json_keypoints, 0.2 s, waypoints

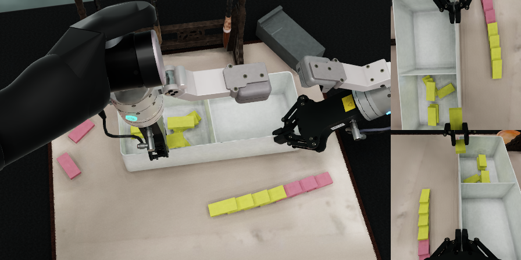R 490 -141 69, 0 76 -64, 100 0 0, 2. L 489 43 108, 10 -11 -99, -100 -3 -10, 19. Camera 161 35 804, 44 -6 -90, -13 -99 0
{"right": {"points": [490.2, -232.7, 146.3, 479.1, -141.0, 69.0, 501.2, -140.9, 69.0]}, "left": {"points": [476.9, 57.1, 226.6, 469.2, 42.9, 106.0, 508.1, 44.0, 109.8]}}

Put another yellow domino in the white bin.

{"right": {"points": [489.4, -233.3, 146.0, 480.0, -141.2, 69.0, 500.0, -141.2, 69.1]}, "left": {"points": [525.7, 79.2, 213.7, 528.0, 70.3, 93.4, 553.4, 71.0, 96.5]}}
